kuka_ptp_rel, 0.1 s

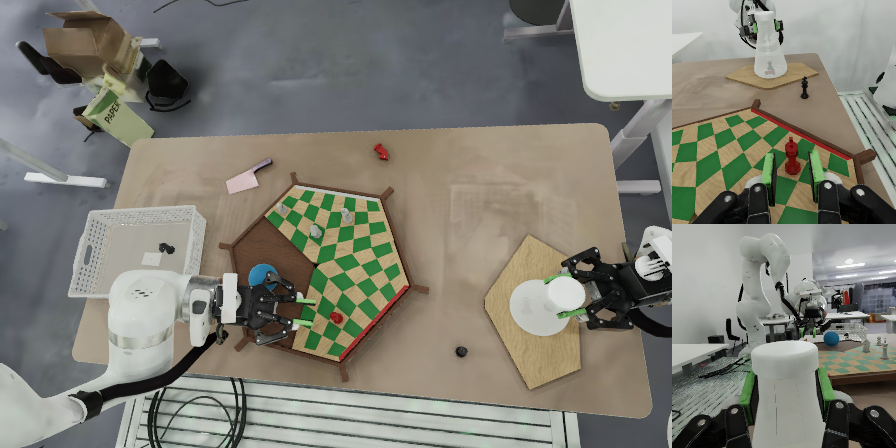R joints -25 36 -7 -108 59 48 -150, 430 -422 144, -25 93 28, 96 27 -1, 48. L joints -17 0 -10 -143 -100 119 144, 386 4 115, -1 -96 -28, -100 1 0, 28. Camera 296 -200 853, 33 21 -92, 8 -98 -19

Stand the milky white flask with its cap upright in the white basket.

R: PTP_REL {A1 0.04, A2 -0.69, A3 -0.08, A4 -0.29, A5 0.24, A6 -0.30, A7 0.50}
R: GRIP(7.9)
L: PTP_REL {A1 -0.27, A2 -0.44, A3 -0.25, A4 0.63, A5 0.16, A6 0.91, A7 -1.81}
L: GRIP(28.2)
